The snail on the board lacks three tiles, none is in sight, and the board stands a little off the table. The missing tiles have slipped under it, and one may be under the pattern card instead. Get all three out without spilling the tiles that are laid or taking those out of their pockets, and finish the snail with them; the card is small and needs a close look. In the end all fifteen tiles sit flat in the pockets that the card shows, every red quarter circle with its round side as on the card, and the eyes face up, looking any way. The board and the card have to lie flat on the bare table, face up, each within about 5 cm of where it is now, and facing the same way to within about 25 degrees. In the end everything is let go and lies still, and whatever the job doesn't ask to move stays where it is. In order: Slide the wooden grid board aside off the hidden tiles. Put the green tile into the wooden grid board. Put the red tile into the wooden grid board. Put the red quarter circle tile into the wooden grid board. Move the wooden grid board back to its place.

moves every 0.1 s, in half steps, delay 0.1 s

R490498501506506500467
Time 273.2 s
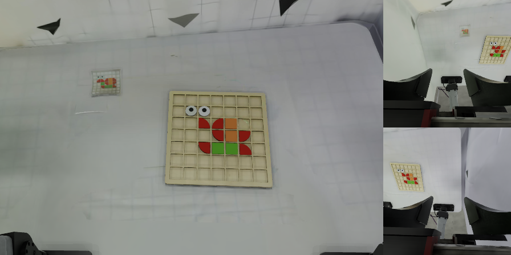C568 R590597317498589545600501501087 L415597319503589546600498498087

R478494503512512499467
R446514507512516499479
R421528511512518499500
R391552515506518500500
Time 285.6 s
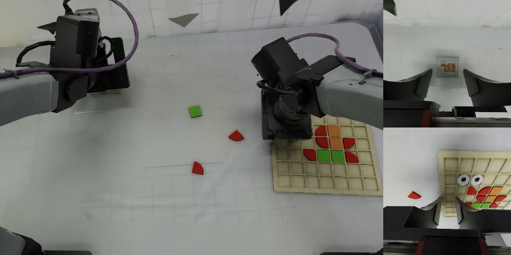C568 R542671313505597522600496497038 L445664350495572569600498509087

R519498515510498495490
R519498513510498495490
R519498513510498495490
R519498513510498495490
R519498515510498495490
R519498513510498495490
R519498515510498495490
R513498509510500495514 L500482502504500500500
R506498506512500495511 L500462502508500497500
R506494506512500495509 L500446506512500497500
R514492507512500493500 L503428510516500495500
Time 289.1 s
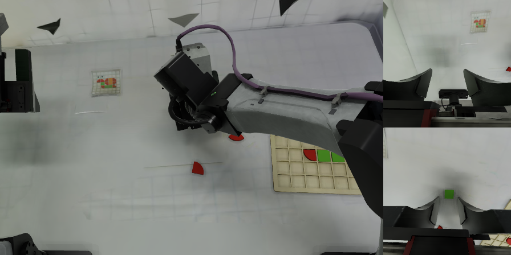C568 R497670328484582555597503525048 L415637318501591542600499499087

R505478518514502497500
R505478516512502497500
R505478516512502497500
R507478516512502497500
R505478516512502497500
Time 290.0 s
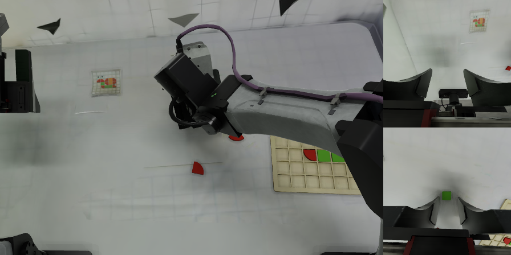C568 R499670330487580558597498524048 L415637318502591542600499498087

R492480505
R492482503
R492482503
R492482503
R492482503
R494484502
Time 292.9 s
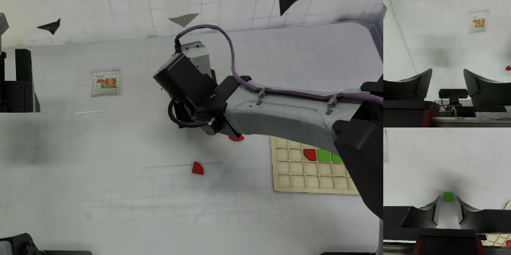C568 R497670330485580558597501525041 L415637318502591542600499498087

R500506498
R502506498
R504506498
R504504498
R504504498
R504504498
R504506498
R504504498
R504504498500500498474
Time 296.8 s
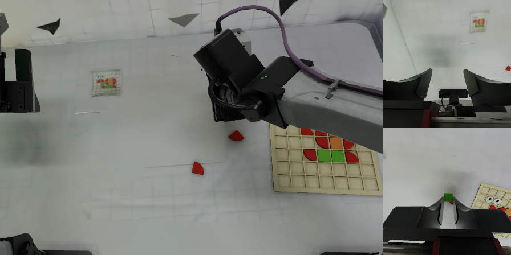C568 R516657324488586550599504517024 L415637318502591542600499498087

R663494447469512478500
R659496448467512478500
R643498451467512478500
R629498450465512480500
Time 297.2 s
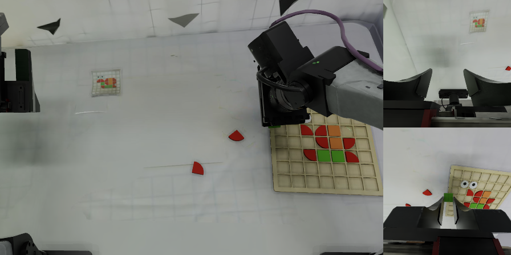C568 R541660319501594534600497505024 L415637318502591542600499498087

R600496460475508484500
R580498467483504487500
R551504477491500491500
R531508484496498494500
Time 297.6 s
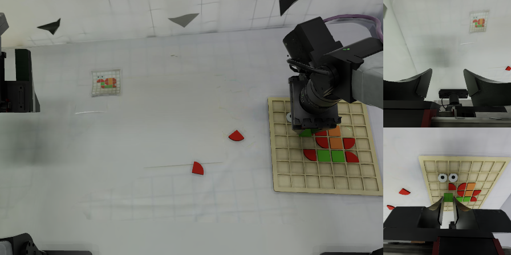C568 R555663315509597521600491497024 L415637318502591542600499498087

R519506491500496496500
R516508493502496496500
R514506497502496496500
R514504499502496496500
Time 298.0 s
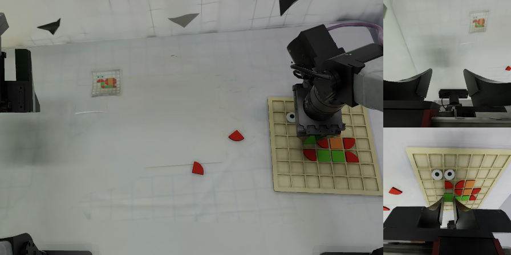C568 R557665312510598517599490497024 L415637318502591542600499498087

R512498503504496496500
R512496505504496496500
R510494505506496496500
R510492505506496496500
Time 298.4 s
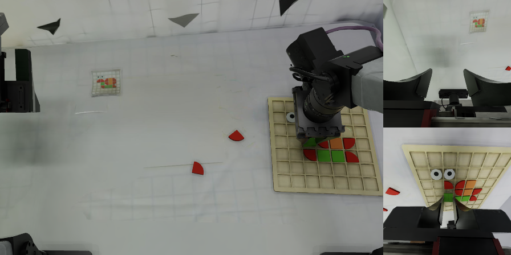C568 R557666311511598516599490498024 L415637318502591542600499498087

R510492507506496496500
R512492505506496496500
R510492505506498496500
R510490505506498498500
R508488507506500498500
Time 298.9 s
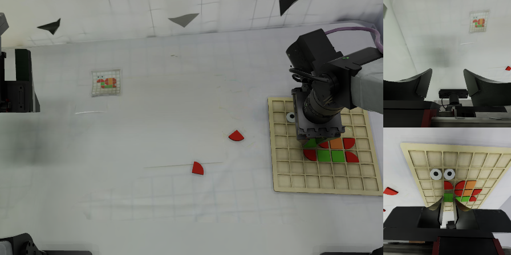C568 R557667311511598516599489499024 L415637318502591542600499498087

R507488508
R502490506
R500494504
R500496502
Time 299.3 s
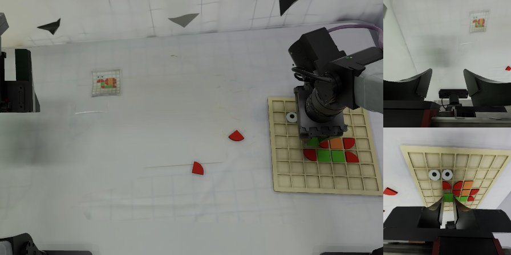C568 R558666312512598518599488499024 L415637318502591542600499498087

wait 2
R500502502
R500508502
R500512502
R500516500498500498500
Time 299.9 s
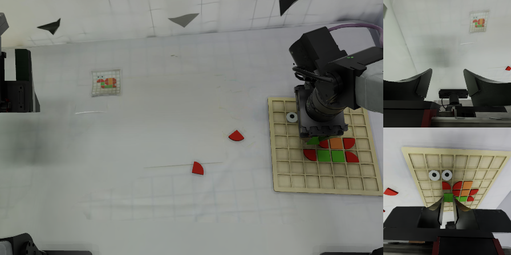C568 R558666312512597519599488499024 L415637318502591542600499498087

R500518498
R502518498
R502518496494500498500
R502518494494500498500
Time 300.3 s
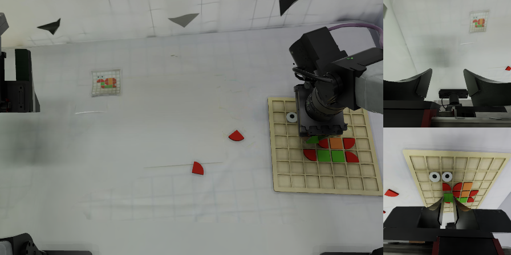C568 R558666313512597520599488499024 L415637318502591542600499498087

R502518494492500499500
R502518494492500499500
R502518494492500499500
R500516494494500498500
R498508496
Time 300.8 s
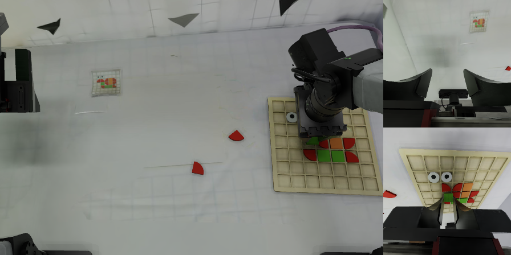C568 R559668312513598518599487499024 L415637318502591542600499498087

R498504498
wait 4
R498504500
R498506500
R498506500
R498504500
hold
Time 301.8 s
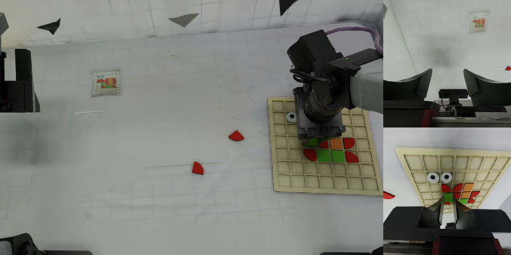C568 R559668312513598517599487499024 L415637318502591542600499498087

hold
R498500506502500500500
R499498510506500500500
R499498512
R499498512506500500500
R499498512
R497500510
R490500507502500506500
R484500505501500510500
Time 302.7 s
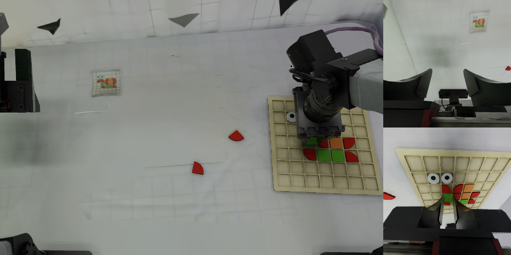C568 R558669313513598518599488499024 L415637318502591542600499498087

R484500503501500510500
R482498503501500510500
R486498505503500508500
R486498507503500508500
R486500507502500506500
R490502505
